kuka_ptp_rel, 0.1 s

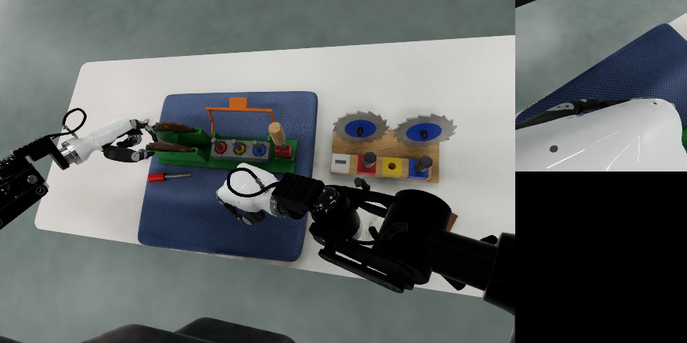R joints 69 -25 1 100 -87 8 -2, 273 41 163, -48 44 -76, 57 81 11, 0, tips -37 136 215, -32 151 203, -40 120 159, -60 125 150, -80 130 142. L joints -54 63 -1 -82 63 -3 -15, 409 268 136, -4 -81 -58, 100 -3 -3, 23, tips 36 126 222, 32 165 208, 41 123 159, 61 128 151, 82 135 145. Camera 228 -136 745, 22 23 -95, 14 -97 -20

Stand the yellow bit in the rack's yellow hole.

R: PTP_REL {A1 -0.07, A2 -0.61, A3 -0.07, A4 0.13, A5 -0.14, A6 -0.06, A7 0.46}
L: PTP_REL {A1 -0.23, A2 0.50, A3 -0.03, A4 0.57, A5 -0.02, A6 -0.65, A7 -0.80}
L: GRIP(28.0)
